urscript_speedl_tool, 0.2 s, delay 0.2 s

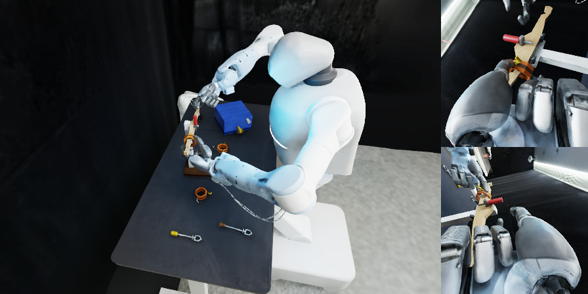R -87 640 993, -12 -1 -99, 54 -84 -6, 32, tips -54 -73 198, -50 -111 198, -27 -76 98, -7 -80 92, 11 -87 83. L -122 725 832, -29 -29 91, -72 70 0, 49, tips -52 68 199, -53 129 200, -22 76 100, -3 78 94, 16 85 83. Camera 973, 0 67 74, 100 0 0

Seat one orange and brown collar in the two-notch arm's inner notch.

speedl(in_tool([0.000, 0.000, 0.000, 0.00, 0.00, 0.00]), a=5) # right
rq_move(165) # right
set_thumb([0.000, 0.000, 0.000]) # right
set_index([0.000, 0.000, 0.000]) # right
set_middle([0.000, 0.000, 0.000]) # right
set_ring([0.000, 0.000, 0.000]) # right
set_little([0.000, 0.000, 0.000]) # right
speedl(in_tool([0.007, 0.011, -0.003, 0.00, 0.00, 0.00]), a=5) # left
rq_move(251) # left
set_thumb([0.000, 0.000, 0.000]) # left
set_index([0.000, 0.000, 0.000]) # left
set_middle([0.000, 0.000, 0.000]) # left
set_ring([0.000, 0.000, 0.000]) # left
set_little([0.000, 0.000, 0.000]) # left
